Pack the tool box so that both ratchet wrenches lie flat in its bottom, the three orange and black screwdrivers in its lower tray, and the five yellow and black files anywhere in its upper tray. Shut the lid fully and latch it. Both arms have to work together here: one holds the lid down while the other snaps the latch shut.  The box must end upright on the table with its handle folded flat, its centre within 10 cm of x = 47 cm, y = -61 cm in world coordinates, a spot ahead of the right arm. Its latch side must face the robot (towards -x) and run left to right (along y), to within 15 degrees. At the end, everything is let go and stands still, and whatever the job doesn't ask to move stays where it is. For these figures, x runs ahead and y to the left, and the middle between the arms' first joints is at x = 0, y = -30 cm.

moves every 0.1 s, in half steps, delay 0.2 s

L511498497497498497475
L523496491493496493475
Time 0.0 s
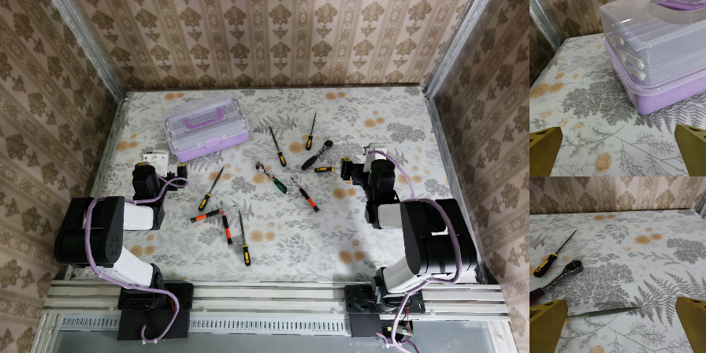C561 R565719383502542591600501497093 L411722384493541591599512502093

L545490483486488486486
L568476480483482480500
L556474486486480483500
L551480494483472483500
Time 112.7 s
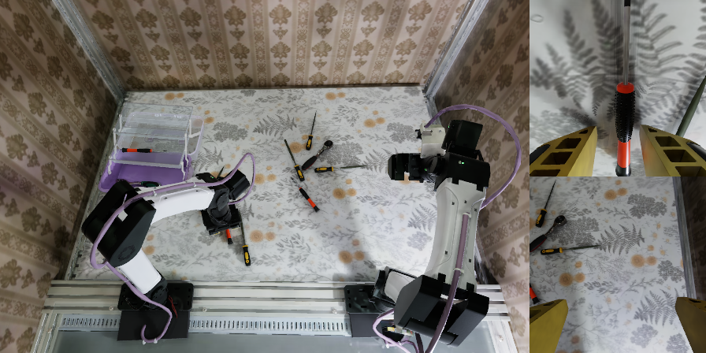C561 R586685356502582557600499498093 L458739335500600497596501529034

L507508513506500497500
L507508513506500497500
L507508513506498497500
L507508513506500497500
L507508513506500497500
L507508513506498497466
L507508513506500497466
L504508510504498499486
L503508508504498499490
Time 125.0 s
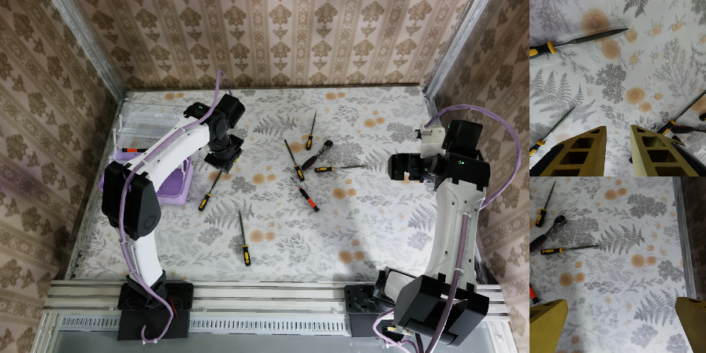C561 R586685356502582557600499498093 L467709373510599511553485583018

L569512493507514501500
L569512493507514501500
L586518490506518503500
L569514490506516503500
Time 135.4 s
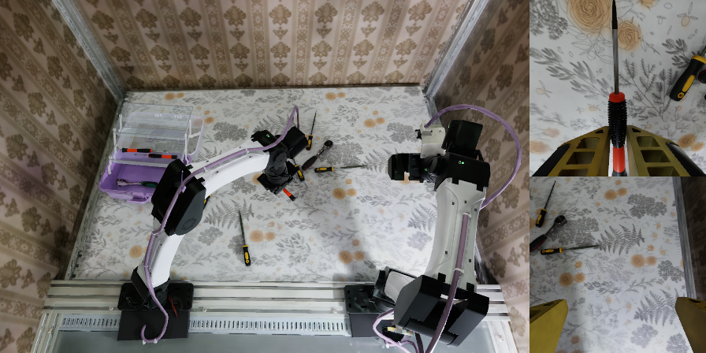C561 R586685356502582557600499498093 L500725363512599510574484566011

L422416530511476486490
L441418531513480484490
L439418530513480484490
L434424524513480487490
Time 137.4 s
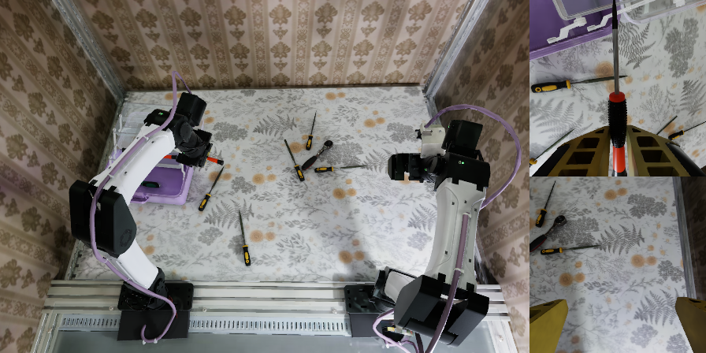C561 R586685356502582557600499498093 L447703377511595528535470589011

L439460519520492489490
L441460520521492490490
L439460522521492490490
L425460525523490491490
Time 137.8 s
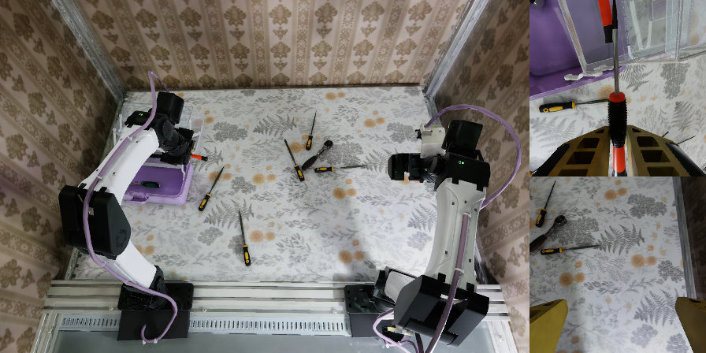C561 R586685356502582557600499498093 L435704380509595531527468591011

L436460522521492493490
L439462522521492493490
L436462522523492491490
L425462525524490493490
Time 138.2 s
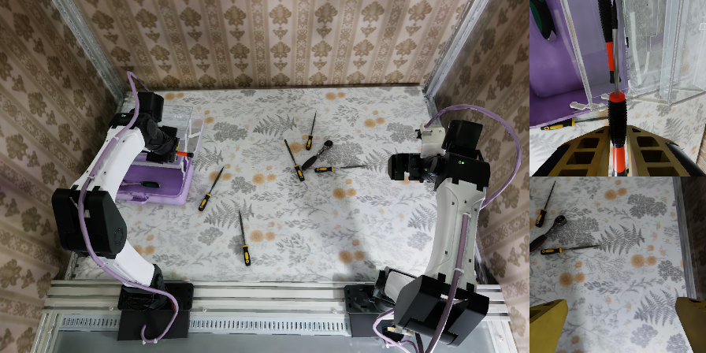C561 R586685356502582557600499498093 L424704382507594534519465592011

L422478530524488496490
L434492536524492496490
L459514538521498496490
L478528540518502496490
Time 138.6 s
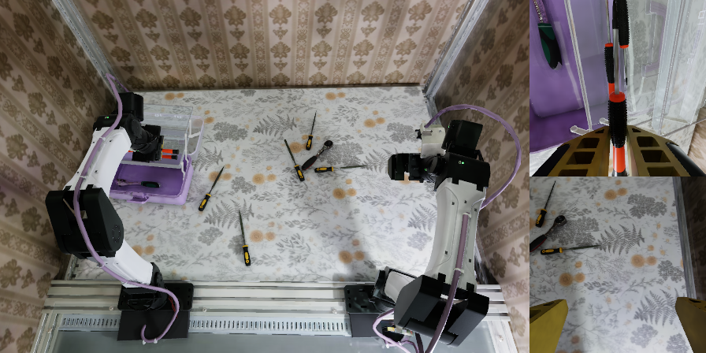C561 R586685356502582557600499498093 L412704385504592538511461592011

L493532538516504496490
L499528535514504494490
L499516533516504496490
L500508531516504496490
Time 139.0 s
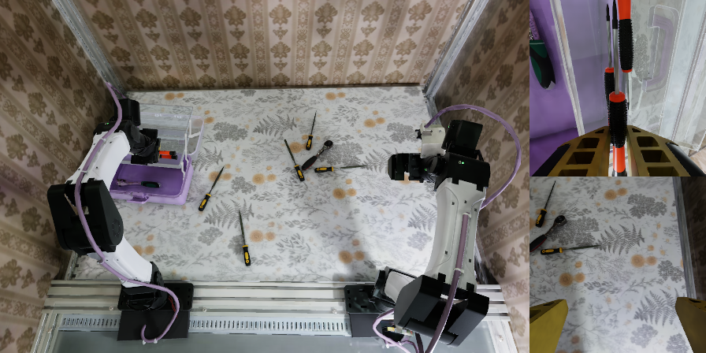C561 R586685356502582557600499498093 L408712388503592540509460591011

L499506527514504494490
L499502524513504496490
L500500520513504496490
L500498520513504496490
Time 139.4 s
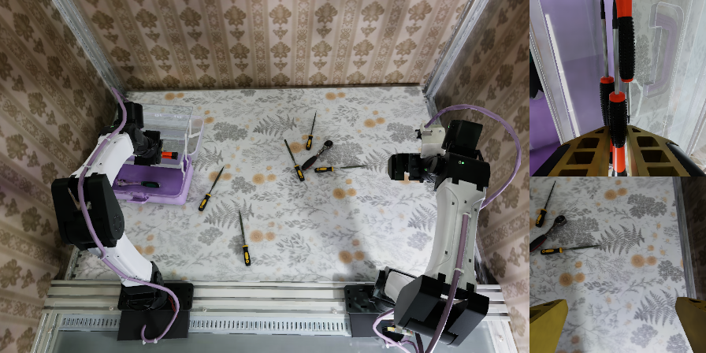C561 R586685356502582557600499498093 L408716390503591542510458590011

L500504517510502496490
L500508514507502496490
L499506510507502496490
L497504503504502496490
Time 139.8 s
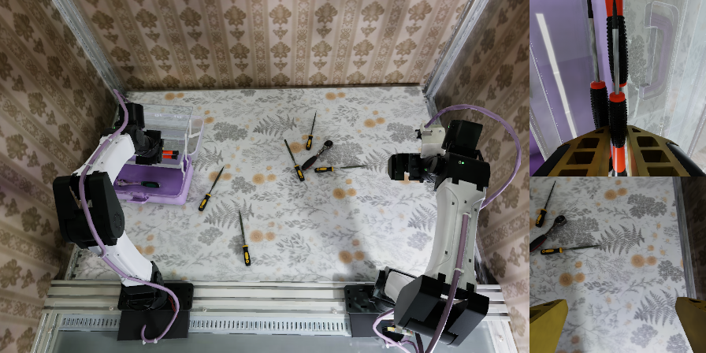C561 R586685356502582557600499498093 L408717392504590544510455589011

hold
hold
hold
hold
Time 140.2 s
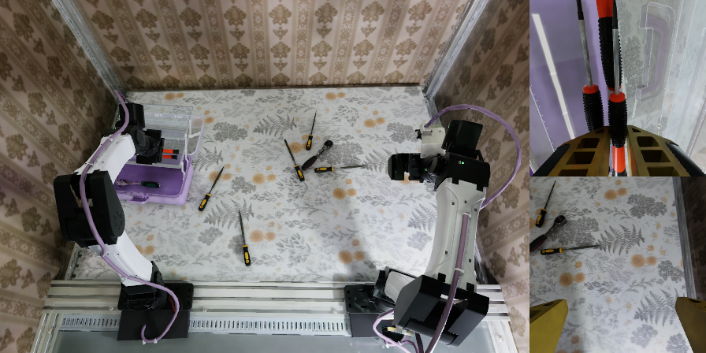C561 R586685356502582557600499498093 L408717393503589546510454588011

L500502497
L501502496
L500502494
L500502494
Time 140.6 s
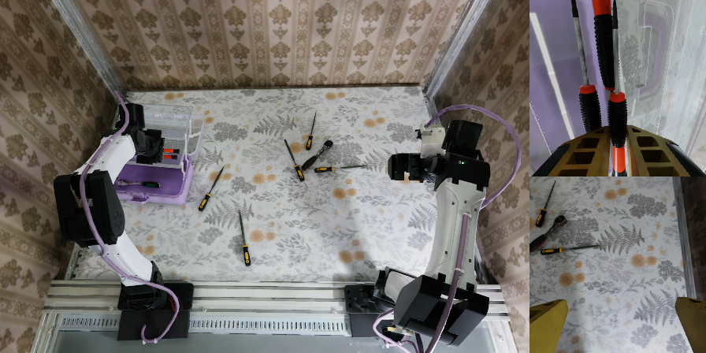C561 R586685356502582557600499498093 L408718394505588547510453588011

L500502494
L499502493
L499502493
L500502494
L499502493
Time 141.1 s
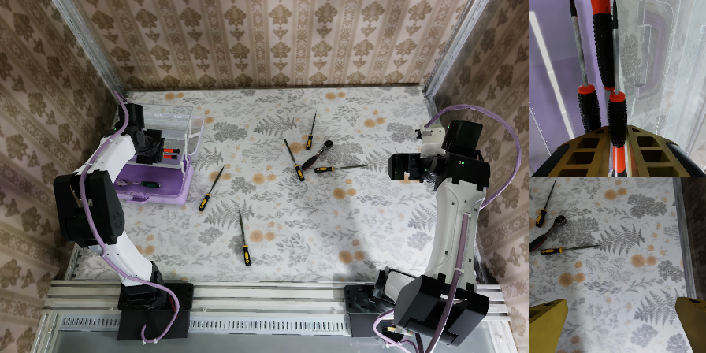C561 R586685356502582557600499498093 L409718394505588547510453587011

L499502493
L499502493
L499502493
L499502493
L499502493497500500514
L500502494497500500507
L499502493497500500505
L497506489
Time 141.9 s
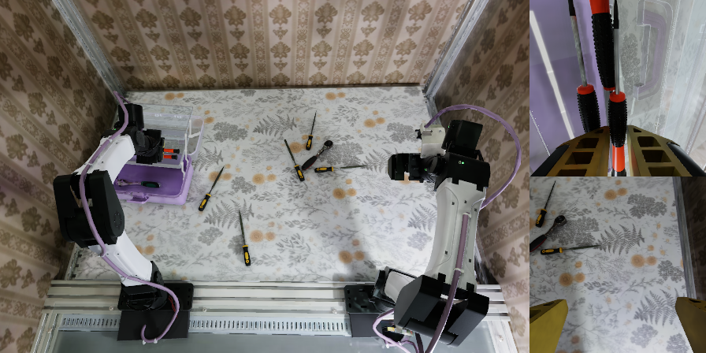C561 R586685356502582557600499498093 L409717395506587548510452587016

L497504489
L499504490
L499504490
L499504490
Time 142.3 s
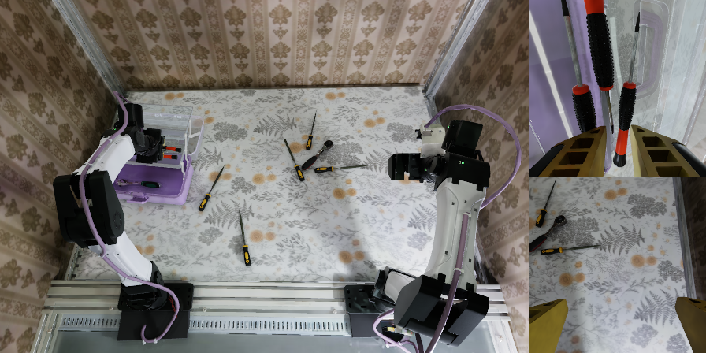C561 R586685356502582557600499498093 L409717395506587548510451587018

L499504490
L497494486
L497482483
L496452473
L494422463
L497392455
L500362463
L527370470507506507500
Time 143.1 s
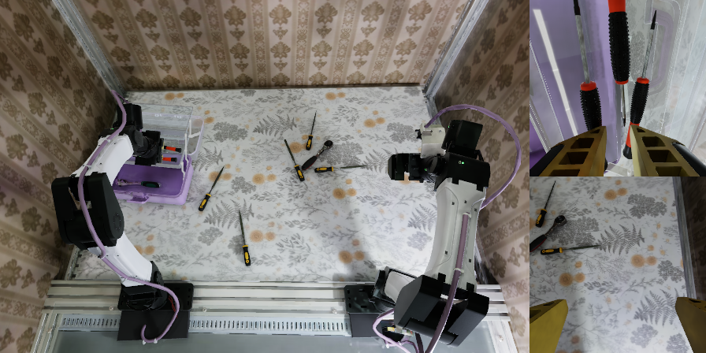C561 R586685356502582557600499498093 L409716390507590543510456589018

L549392476507512513500
L571434480503518517500
L586462487502520521500
L581472495504518524500
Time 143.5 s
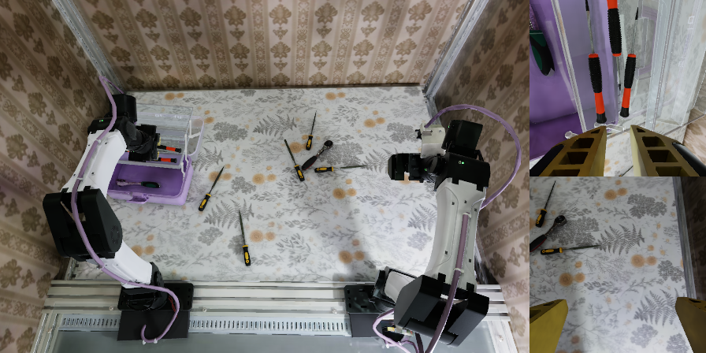C561 R586685356502582557600499498093 L413704385507591541514458590018

L545468505509508520500
L544472510509504520500
L548480511509504523500
L569486512507510524500
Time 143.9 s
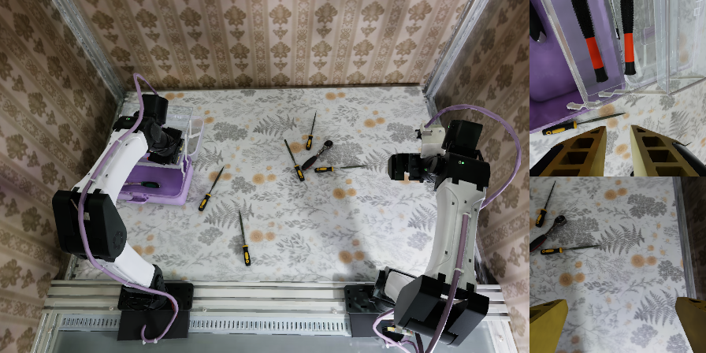C561 R586685356502582557600499498093 L427704382507593536530464588018

L557484514509508520500
L552482518510506518500
L554482517513506521500
L574486517511510523500
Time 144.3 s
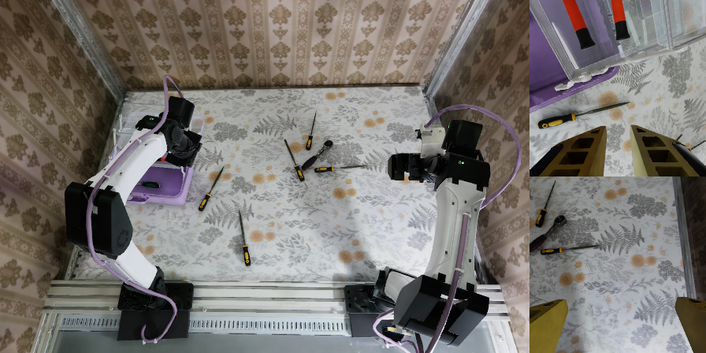C561 R586685356502582557600499498093 L438707380502594534541468586018

L560484517513508518500
L555482518513506518500
L558482518514506520500
L575484518516510521500
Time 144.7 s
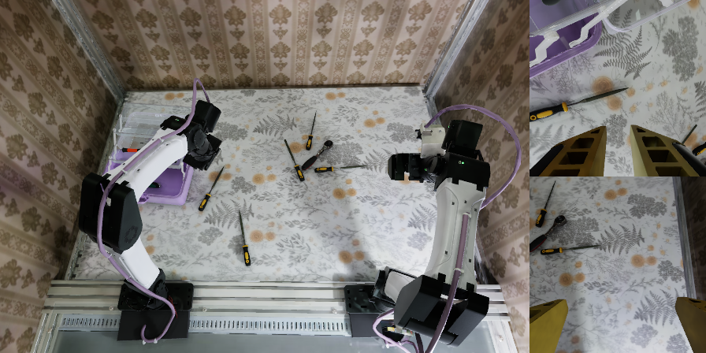C561 R586685356502582557600499498093 L449710379498595533552473581018

L564484515516508518500
L557484514516508518500
L560484517516508521500
L576486517517512523500
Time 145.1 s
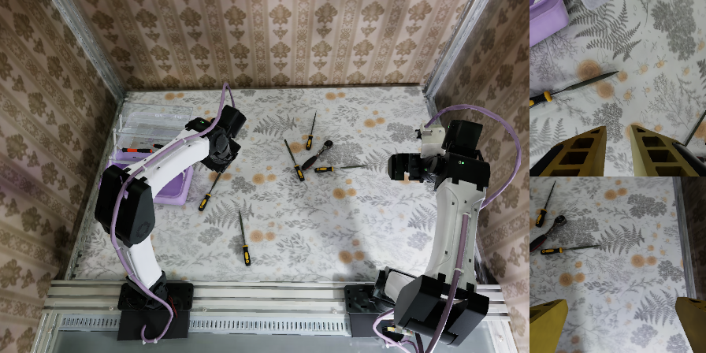C561 R586685356502582557600499498093 L460713379494594534561477576018

L564484512516510518500
L559486511516510518500
L558484512517510520500
L575486515519514521500
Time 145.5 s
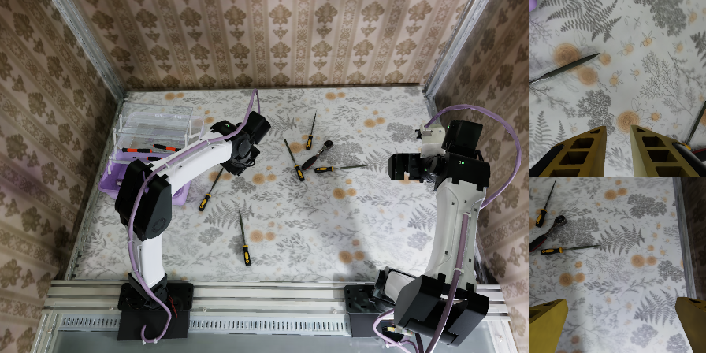C561 R586685356502582557600499498093 L471716378490593536570481569018

L564486510517512517500
L562486508518512518500
L562484511520514520500
L578486512523518522500
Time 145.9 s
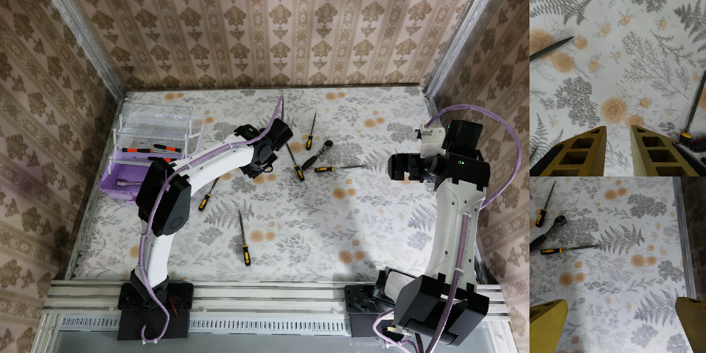C561 R586685356502582557600499498093 L482719378487591539577485562018

L564486507518516518500
L562488505519516521500
L562486508520518523500
L575488512523520522500
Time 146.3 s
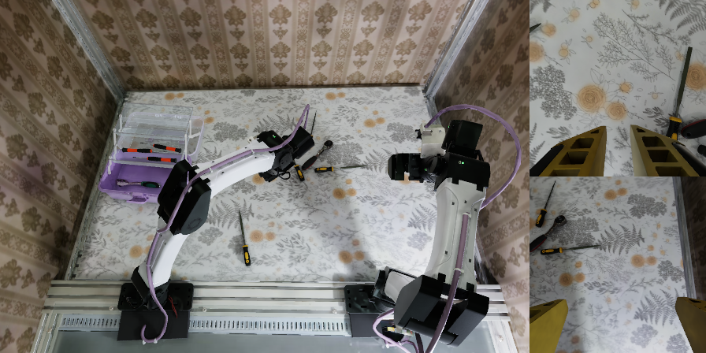C561 R586685356502582557600499498093 L494722377484589543583488554018

L561486504520518520500
L552486501519516521500
L541480504518514518500
L541478510520514517500
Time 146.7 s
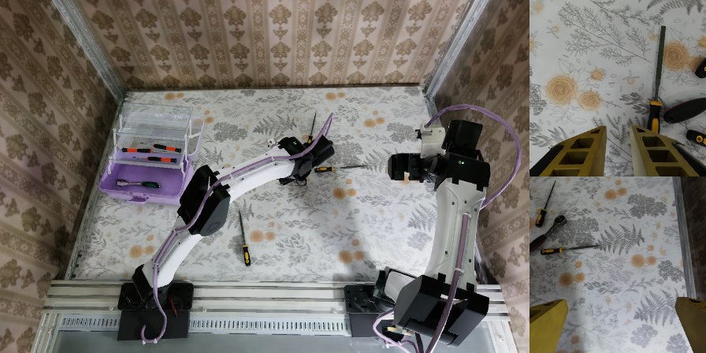C561 R586685356502582557600499498093 L505725377483586549589492545018

L535482504518512515500
L533480504517510514500
L527480504516508513500
L520478506516508513500
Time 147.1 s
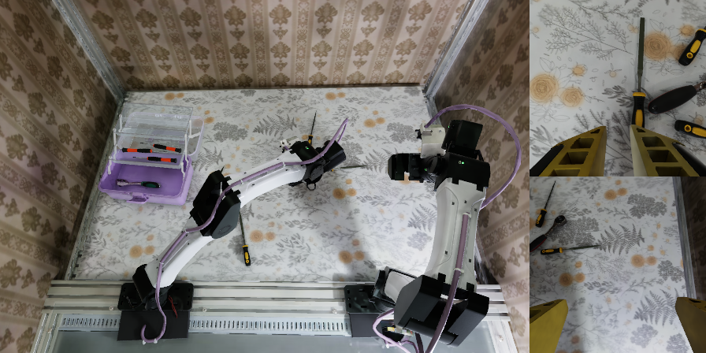C561 R586685356502582557600499498093 L511726377482583553592495539018

L516478504516508513500
L517478503514506511500
L521478504516506510500
L520478503516506510500
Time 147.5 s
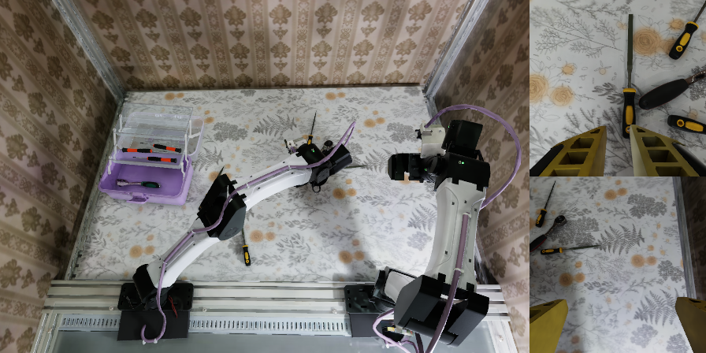C561 R586685356502582557600499498093 L515727377482582554593497535018

L510478501514504508500
L504476501514504508500
L503474503514502506500
L503474503514502506500
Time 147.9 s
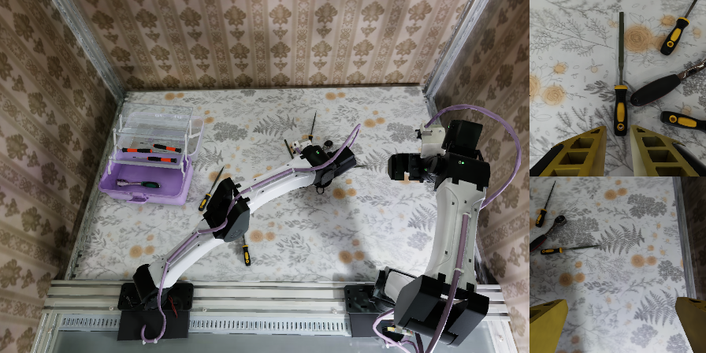C561 R586685356502582557600499498093 L517728377482581556594499533018

L503474503514500506500
L503474503514500506500
L503474503513500504500
L506474503513502504500
L506474503513502504500
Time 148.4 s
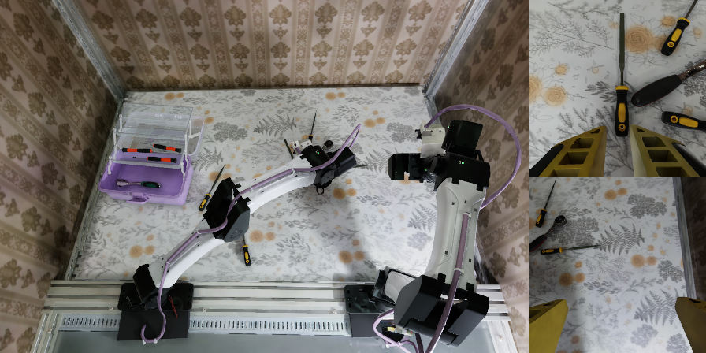C561 R586685356502582557600499498093 L517727377481581556594499533018

L506474503513500504500
L506474503513500504500
L507474504514500503500
L506478503513500504500
L506478503513500504500
L506478503513500504500
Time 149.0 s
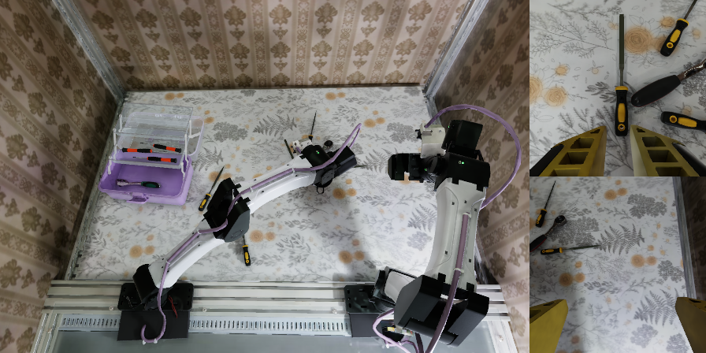C561 R586685356502582557600499498093 L517727377481581556594499533018

L504478504514500503500
L506476503514500503500
L506476503514500503500
L506474503514500503500
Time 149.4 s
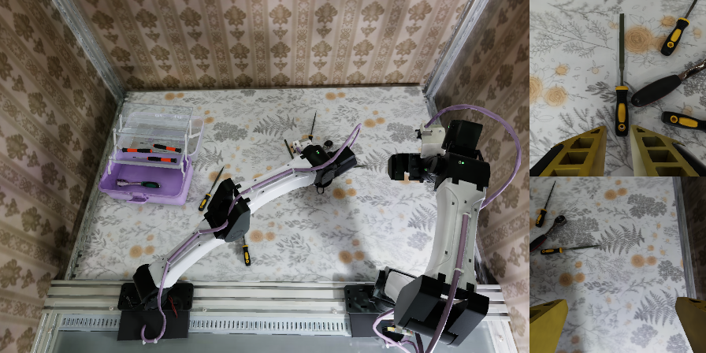C561 R586685356502582557600499498093 L517727377481581556594500533018

L506474503514500503500
L506474503514500503500
L506474503514500503500
L506474503514500503500
L506476503513500501500
L504480504508500500500
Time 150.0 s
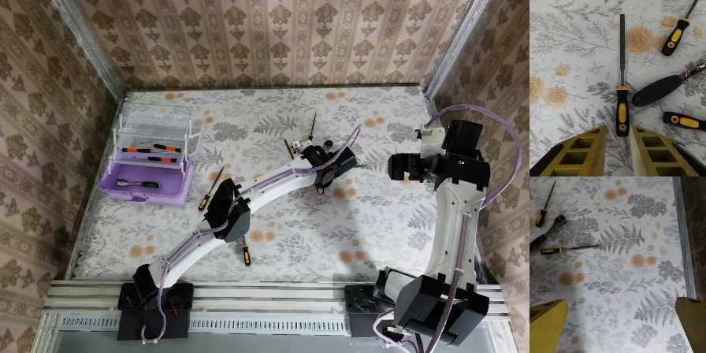C561 R586685356502582557600499498093 L517727377480580557595500532018

L501484507507498499500
L499486507
L499488507
L500488506
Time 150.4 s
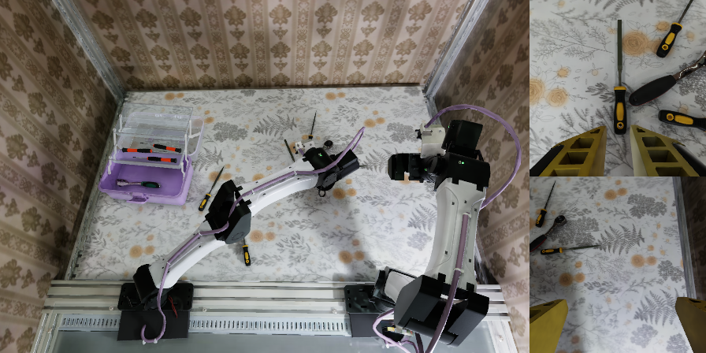C561 R586685356502582557600499498093 L518726377480578559595501532018

L500490506
L500500506503500497522
L500510506503500497522
L501530507503502497512
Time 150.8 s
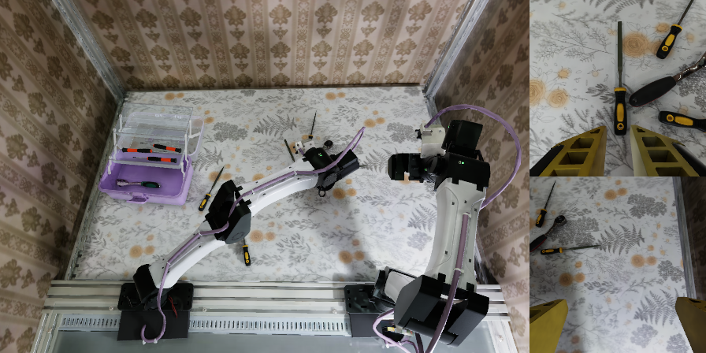C561 R586685356502582557600499498093 L517726377480578560595501532022

L507530510506502494500
L513522513507504490500
L517508517507504487500
L518498515508502486500
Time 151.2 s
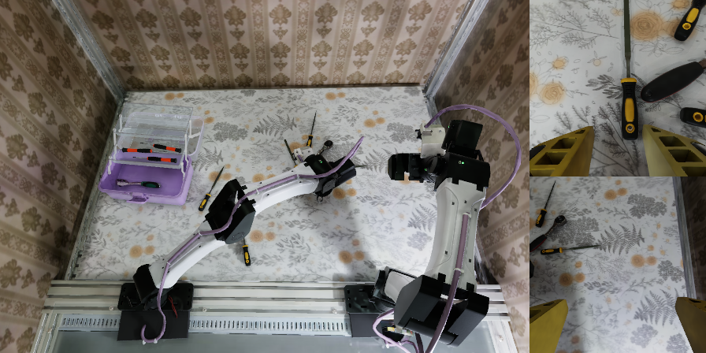C561 R586685356502582557600499498093 L516735376476578558595506531039

L518490515508502486500
L513496513506502489500
L510500510504502490500
L510502507500502492500
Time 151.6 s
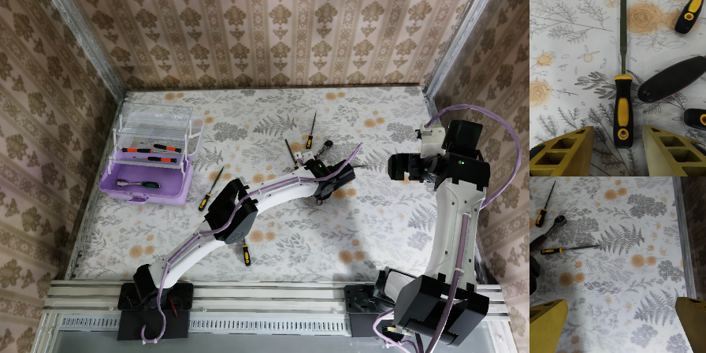C561 R586685356502582557600499498093 L516738377478577560595503530039

L507508504499502493500
L506514503499502493500
L506516503497502494500
L503514500496502493500
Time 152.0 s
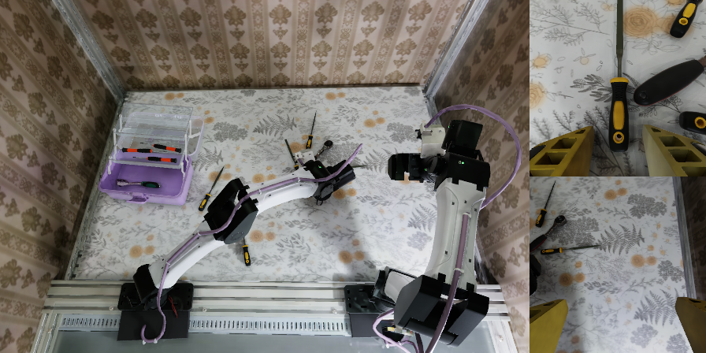C561 R586685356502582557600499498093 L517738378479575562595501530039

L503514500494502494500
L501514499493502496500
L501514499493502496500
L501514499493502496500
